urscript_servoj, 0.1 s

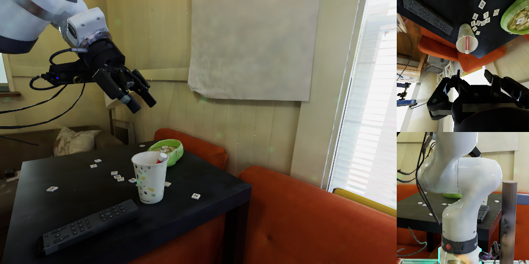R joints -1 -31 9 -149 -44 124 101, 437 -71 234, 28 -61 -74, 93 37 4, 73. Camera 132 -439 301, 79 56 -26, 58 -81 4
servoj([-0.0136, -0.5393, 0.1512, -2.5953, -0.7696, 2.1572, 1.7619])
rq_move(44)

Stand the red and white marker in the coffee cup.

servoj([0.0020, -0.5271, 0.1471, -2.5745, -0.7209, 2.1156, 1.7138])
rq_move(0)
